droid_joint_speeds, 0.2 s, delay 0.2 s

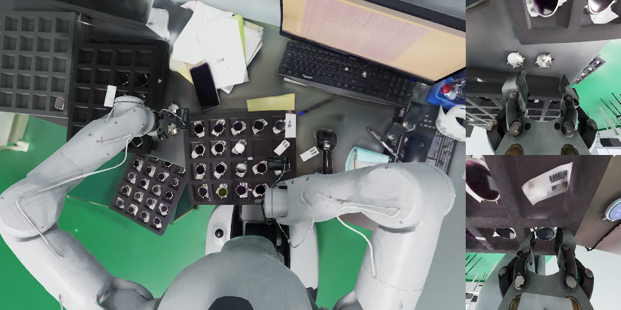R joints 23 -80 -56 -122 101 36 -19, 214 -99 21, 1 0 -100, 3 -100 0, 39. L joints -24 -54 56 -82 27 -40 -25, 442 313 70, 0 0 -100, -100 0 0, 60. Camera 346 -75 991, -1 15 -99, -1 -99 -15

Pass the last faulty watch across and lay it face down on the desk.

[0.04, -0.07, -0.04, 0.03, 0.03, -0.06, 0.06, 0.74, 0.00, 0.00, 0.00, 0.00, 0.00, 0.00, 0.00, 0.50]
